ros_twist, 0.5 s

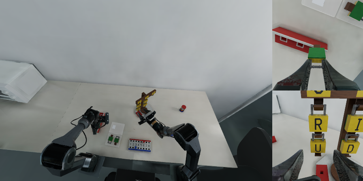R 366 -5 127, 72 67 -17, 68 -73 0, 57. L 226 322 122, 10 17 -98, -96 -23 -13, 25. Camera -56 18 917, 63 4 -78, 10 -100 2

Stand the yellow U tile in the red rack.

right_twist: {linear: {x: 0.000, y: 0.000, z: 0.000}, angular: {x: 0.00, y: 0.00, z: 0.00}}
right_gripper: {position: 0.058}
left_twist: {linear: {x: -0.012, y: 0.029, z: -0.043}, angular: {x: 0.11, y: 0.04, z: -0.35}}
left_gripper: {position: 0.015}
